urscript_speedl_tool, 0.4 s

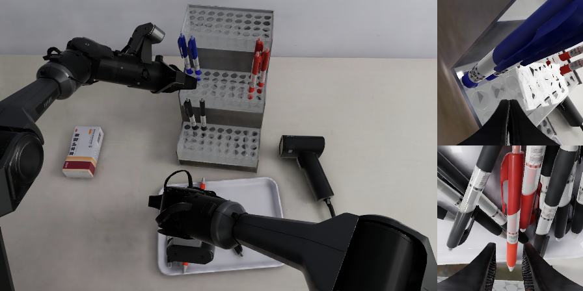R -50 664 271, 7 91 41, -99 3 12, 22. L -69 554 496, 79 55 27, 59 -58 -55, 0. Camera 718, -1 85 52, 100 2 0

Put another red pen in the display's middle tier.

speedl(in_tool([0.004, 0.001, 0.032, -0.01, 0.04, 0.02]), a=5) # right
rq_move(196) # right
speedl(in_tool([0.000, -0.001, -0.001, 0.00, 0.00, 0.00]), a=5) # left
rq_move(255) # left
